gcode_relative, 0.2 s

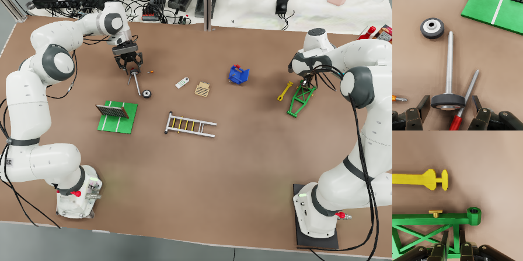R 600 -549 19, -16 -27 -95, 88 -48 -1, 18. L 614 394 26, -49 -17 -85, -34 94 1, 63. Camera -186 -4 1162, 39 2 -92, 8 -100 1

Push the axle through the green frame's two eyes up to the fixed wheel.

T1 G91 G1 X-0.1 Y-0.5 Z0.1 A0.0 B0.0 C0.0 S18.5
T2 G91 G1 X0.0 Y0.0 Z0.0 A0.0 B0.0 C0.0 S62.5
